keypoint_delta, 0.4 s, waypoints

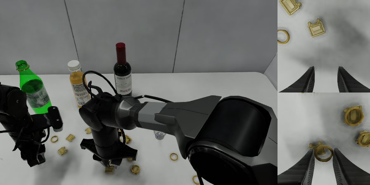R -76 524 269, 1 100 0, 97 -1 -25, 24. L -279 511 286, -1 100 -2, 48 -1 -88, 30. Camera 561, 0 69 72, 100 0 0

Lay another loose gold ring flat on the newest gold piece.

R486508497502499500492500501 L499500499498500504503500496
